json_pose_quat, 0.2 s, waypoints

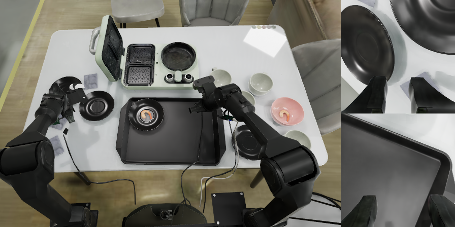R 398 -141 119, 33 16 -93, 37 -93 -3, 48. L 438 419 82, 46 28 -84, -77 -35 -53, 20. Camera 7 -13 856, 44 1 -90, -1 -100 -1
{"right": {"position": [0.398, -0.141, 0.119], "rotation": [0.050, -0.965, -0.182, -0.181], "gripper": 0.048}, "left": {"position": [0.438, 0.419, 0.082], "rotation": [0.251, -0.812, 0.513, -0.124], "gripper": 0.020}}

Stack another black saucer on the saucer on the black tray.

{"right": {"position": [0.401, -0.067, 0.123], "rotation": [0.047, -0.961, -0.197, -0.189], "gripper": 0.049}, "left": {"position": [0.462, 0.428, 0.068], "rotation": [0.257, -0.808, 0.506, -0.158]}}
